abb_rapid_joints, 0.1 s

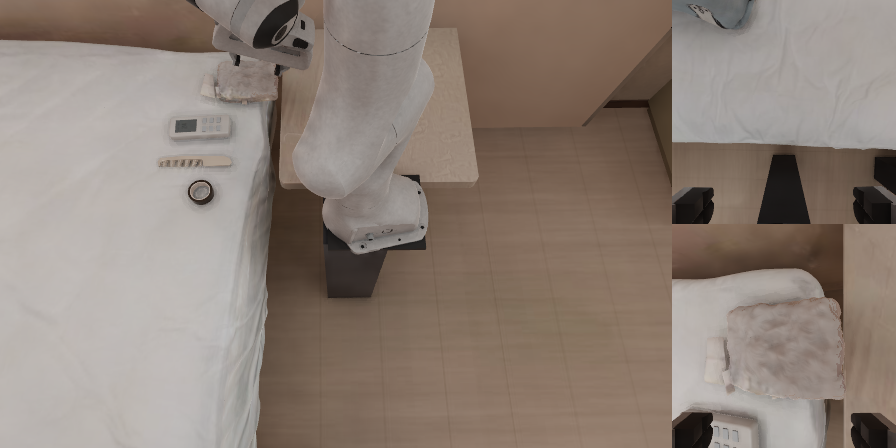R joints -39 0 -14 -161 71 162 14, 207 -630 168, 36 0 -93, -93 0 -36, 78. L joints 0 -39 1 -160 0 119 44, 320 331 361, -2 0 -100, 3 -100 0, 78. Camera 47 38 936, -1 -36 -93, -100 1 0
T_ROB_R: MoveAbsJ [-39.2,0.0,-13.9,-160.7,70.8,162.2,14.3], vmax, fine, tool0;
T_ROB_R: g_MoveTo 78.0;
T_ROB_L: MoveAbsJ [0.4,-39.2,0.8,-159.5,0.4,118.9,44.1], vmax, fine, tool0;
T_ROB_L: g_MoveTo 78.0;

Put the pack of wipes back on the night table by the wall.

T_ROB_R: MoveAbsJ [-43.1,5.0,-19.1,-157.6,87.5,150.7,-10.0], vmax, fine, tool0;
